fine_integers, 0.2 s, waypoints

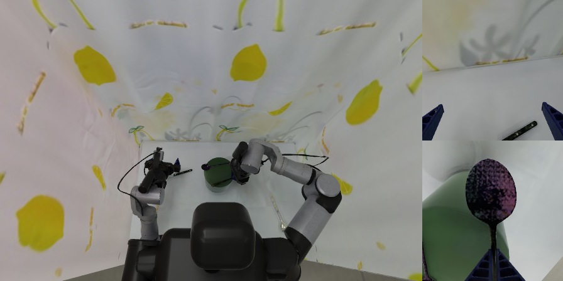R 335 -110 240, 0 12 -99, -93 -35 -4, 6. L 441 218 229, 81 -13 -58, -15 -99 2, 103. Camera 54 6 1299, 41 -1 -91, -1 -100 1
33544,-10953,24038,-25072,17271,1060,552,44069,21810,22933,27121,-1887,14027,10340

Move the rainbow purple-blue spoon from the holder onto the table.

32974,-13245,23372,-25311,16492,1476,0,44069,21810,22933,27121,-1887,14027,10340
